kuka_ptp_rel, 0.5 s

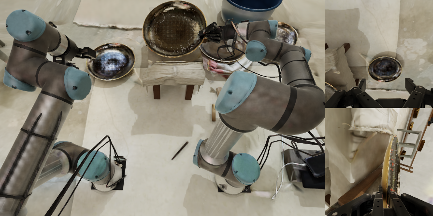R joints 66 -86 106 -111 -22 -18, 613 -153 355, 37 85 -37, -16 45 88, 10. L joints 72 -127 112 -104 -82 -17, 374 358 424, 50 -2 -87, 0 100 -3, 88. Camera -175 19 986, 50 2 -87, 2 -100 -1

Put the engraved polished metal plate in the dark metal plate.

R: PTP_REL {A1 -0.31, A2 -1.88, A3 5.38, A4 -23.13, A5 -2.97, A6 19.06}
R: GRIP(0.0)
